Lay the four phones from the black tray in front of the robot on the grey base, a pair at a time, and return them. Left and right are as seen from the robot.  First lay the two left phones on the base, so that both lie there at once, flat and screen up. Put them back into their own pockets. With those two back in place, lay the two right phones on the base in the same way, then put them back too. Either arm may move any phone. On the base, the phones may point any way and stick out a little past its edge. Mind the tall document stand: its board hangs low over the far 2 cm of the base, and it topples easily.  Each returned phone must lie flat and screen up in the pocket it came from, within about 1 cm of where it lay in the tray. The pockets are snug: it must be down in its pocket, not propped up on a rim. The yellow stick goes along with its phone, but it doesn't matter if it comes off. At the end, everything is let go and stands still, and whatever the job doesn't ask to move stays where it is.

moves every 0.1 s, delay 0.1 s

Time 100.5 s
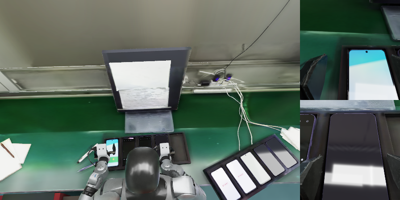C556 R515763343493560580600499509080e554739278 L435751347492542590600504507079e426726260

R501503500
R501503500
R500503500
hold
hold
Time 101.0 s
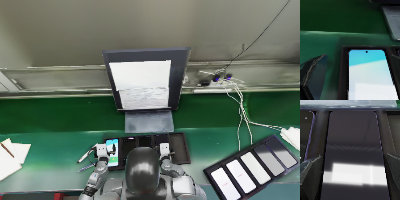C556 R515764343493560579600499509080e554739278 L435751347492542590600504507079e426726260

hold
hold
R500501500500500500460
R500501500500500500460
R500501500500500500460
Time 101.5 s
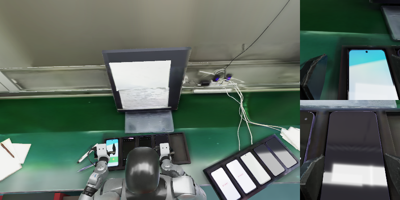C556 R515764343493560580600499509075e554739278 L435751347492542590600504507079e426726260

R500501500500500500460
R500501500500500500460
R500499500
R500498501
R500495502502500500490
R500492503
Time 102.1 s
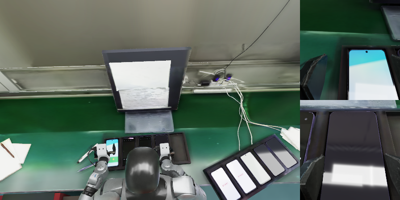C556 R515764343493560580600499509075e554739277 L435751347492542590600504507079e426726260

R500488504504500501490
R499485505505500501490
R499481508506501502490
R499479510507501502490
R497478516505501502490
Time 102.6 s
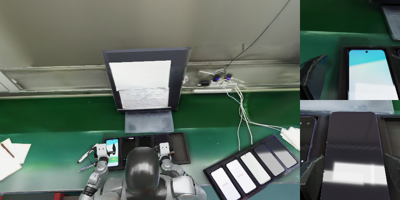C556 R516762344493557582599498510075e554739279 L435751347492542590600504507079e426726260

R496477520503500502490
R492482529499501502490
R488489534496501501490
R489494530496502501490
R490498529494502500490
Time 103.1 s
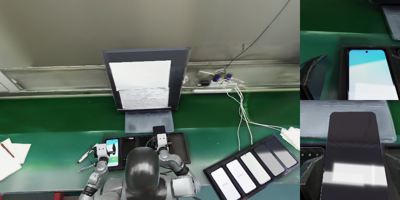C556 R511755355492557582599499510075e549740291 L435751347492542590600504507079e426726260

R489498532494503500490
R488496533494502501490
R488499532493503500490
R488499533493503500490
R488499531494502501490
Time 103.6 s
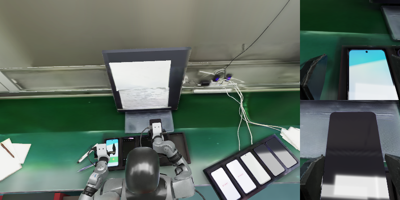C556 R506755368496565576600497508075e540736305 L435751347492542590600504507079e426726260

R490500526494502501490
R492499523496502501490
R493496521497502502490
R494495518
R495493516500502501490
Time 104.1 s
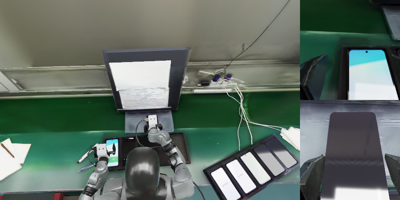C556 R501757377497573569600498507075e533730315 L435751347492542590600504507079e426726260

R495491513
R496490512
R495491511502500502490
R496490512
R495489512502501502490
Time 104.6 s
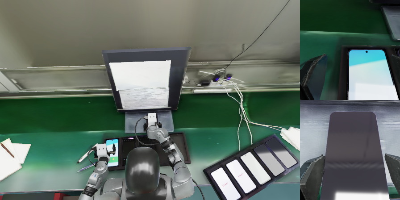C556 R501759380498575566600498506075e531727318 L435751347492542590600504507079e426726260

R495489512502501502490
R494489512502501502490
R496489511503501501490
R496488509504500502490
R496487508504500502490
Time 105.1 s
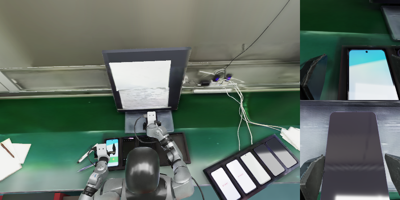C556 R500760382499576564600498505075e530725320 L435751347492542590600504507079e426726260

R496487507504500502490
R497487507504500501490
R497487507504500501490
R497489506503500501490
R498492504
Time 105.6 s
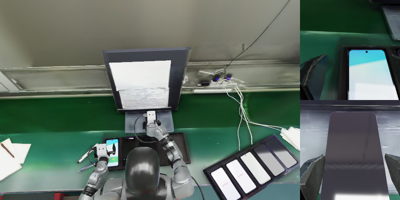C556 R499758383498575566600499505075e529725320 L435751347492542590600504507079e426726260

R499496502
hold
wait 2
R500505502
R500511503
R500516504
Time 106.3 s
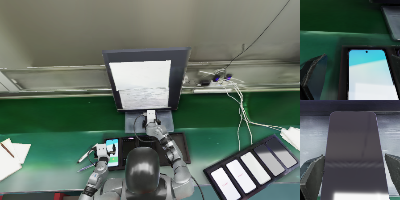C556 R499757384497574567600500505075e529724320 L435751347492542590600504507079e426726260

R500517503
R500512506501500499490
R501507509
R501504507
R501505505502500499490
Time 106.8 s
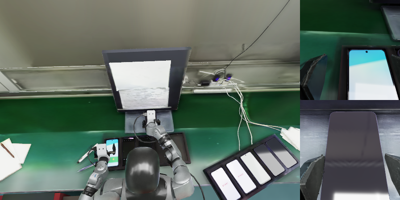C556 R499762387497574568600500504075e528723321 L435751347492542590600504507079e426726260

R500506504503500499490
R500505504503500499490
R501507501504500499490
R501507500505500499490
R500507498506499499490
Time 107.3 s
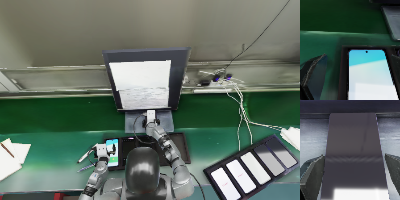C556 R499763389497570571600500504075e527724321 L435751347492542590600504507079e426726260

R500507498506499499490
R500505498504499499490
R500504498
R500503498
R500503498
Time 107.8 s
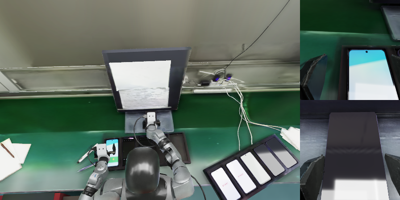C556 R499765389497565576600500504075e528726318 L435751347492542590600504507079e426726260

R500503498
R500503498
R500503499
R500503499
R501502499
R500502499
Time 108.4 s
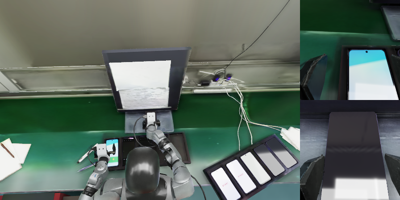C556 R499765388497565576600499504075e528727318 L435751347492542590600504507079e426726260

R500502499
R501502499
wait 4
R500501499500500500514
R500501499500500500505
hold
R499497502
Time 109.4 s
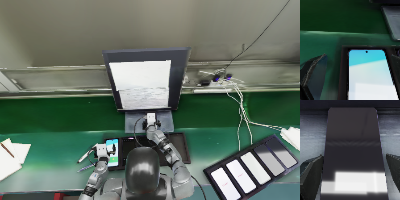C556 R499766388497566575600499505079e528727318 L435751347492542590600504507079e426726260

R499497502
R500498501
R500496501
R500493502502500500500
R501491502503500500500
R501488502504500500500
R500484495
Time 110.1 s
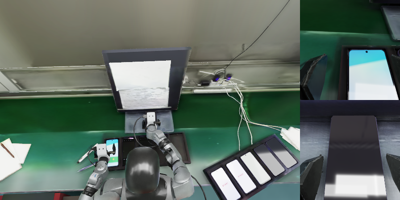C556 R499763389497563578600499505079e529727318 L435751347492542590600504507079e426726260

R498480489
R494486476501499501500
R492494466
R492498465502499501500
R490496464502498501500
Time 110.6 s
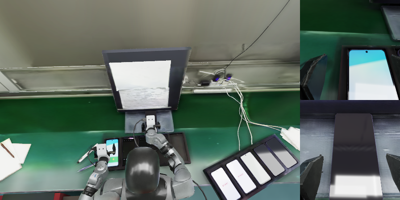C556 R498758380498561579600498504079e532732313 L435751347492542590600504507079e426726260

R489497462502498501500
R489498461502498501500
R488499461502498501500
R488499460502498501500
R489499461502498500500
